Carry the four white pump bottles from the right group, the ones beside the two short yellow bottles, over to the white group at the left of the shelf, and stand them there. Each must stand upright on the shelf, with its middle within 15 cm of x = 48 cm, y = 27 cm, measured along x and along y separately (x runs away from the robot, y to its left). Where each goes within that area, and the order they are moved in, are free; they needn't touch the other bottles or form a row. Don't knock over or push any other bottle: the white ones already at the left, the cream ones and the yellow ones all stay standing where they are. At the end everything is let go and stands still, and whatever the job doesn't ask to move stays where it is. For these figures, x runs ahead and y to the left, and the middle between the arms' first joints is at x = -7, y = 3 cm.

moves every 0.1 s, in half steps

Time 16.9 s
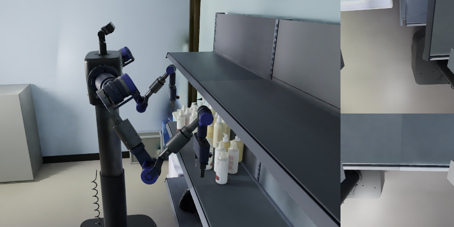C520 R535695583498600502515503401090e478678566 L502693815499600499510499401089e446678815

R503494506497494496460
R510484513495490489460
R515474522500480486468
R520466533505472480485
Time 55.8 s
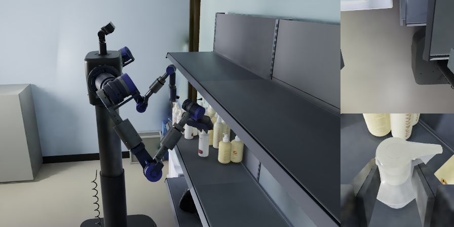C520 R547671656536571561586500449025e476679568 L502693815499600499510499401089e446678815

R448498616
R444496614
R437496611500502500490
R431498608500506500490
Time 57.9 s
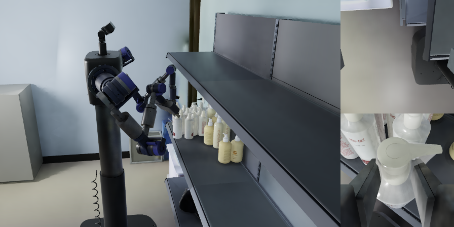C520 R511671717551570549570499428025e465677617 L502693815499600499510499401089e446678815

R510504560498504500490
R520510549
R521514535500502500490
R513520520e533492492
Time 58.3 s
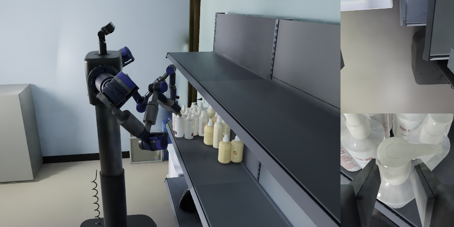C520 R514673726552571548568499427025e467674622 L502693815499600499510499401089e446678815

R507524509e537496481
R504522503
R502516500
R500510500
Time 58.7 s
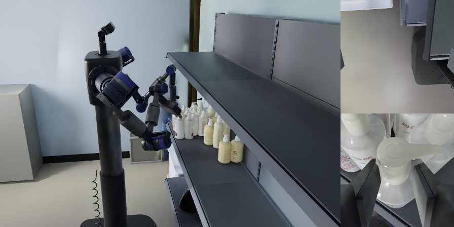C520 R515677727552570548568499427025e471674620 L502693815499600499510499401089e446678815

Re513498494
Re513498496
hold
R500500498500500500515
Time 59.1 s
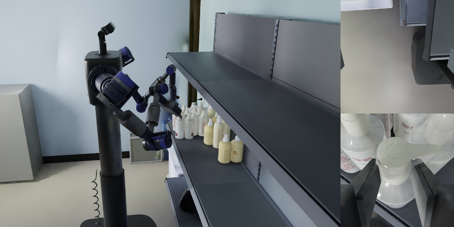C520 R515677727553570548568500426027e472673619 L502693815499600499510499401089e446678815

R500500498500500500515
R500500500500500500510
Re512496498
Re513496496
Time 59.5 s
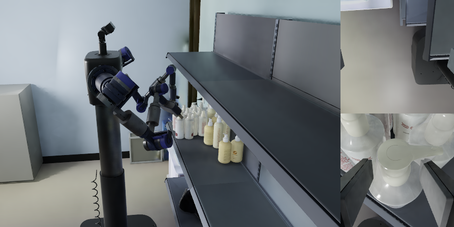C520 R515677727553570548568500426040e473673619 L502693815499600499510499401089e446678815

hold
hold
hold
R495490493
R487482488
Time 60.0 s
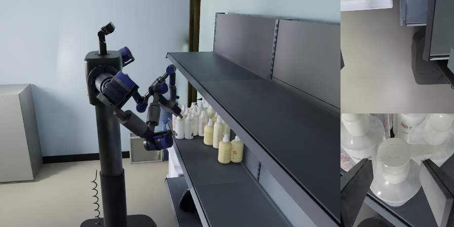C520 R514676726553570548568499427040e474673619 L502693815499600499510499401089e446678815

R478472481
R471462474e520490501
R464452467e524488505
R461446462
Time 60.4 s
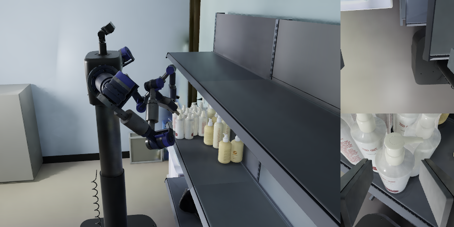C520 R508667719553570548568499426040e476671620 L502693815499600499510499401089e446678815

R466454469
R469460476
R480472481e523484507
R487482488e530484502
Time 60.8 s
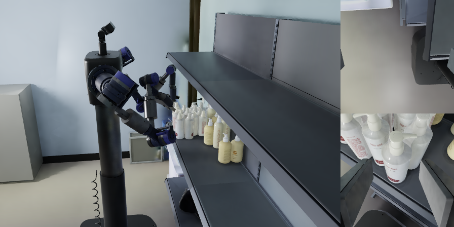C520 R502659715553570548568500426040e478669623 L502693815499600499510499401089e446678815

R495490493
hold
hold
hold
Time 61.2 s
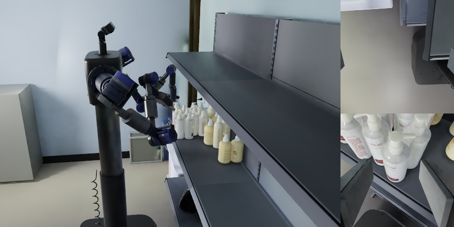C520 R502658714553570548568500426040e480668623 L502693815499600499510499401089e446678815

hold
hold
hold
hold
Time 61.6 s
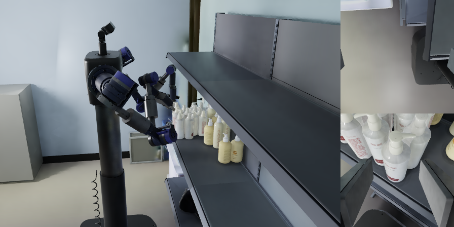C520 R502658714553570548568500426040e480668623 L502693815499600499510499401089e446678815

hold
hold
hold
hold
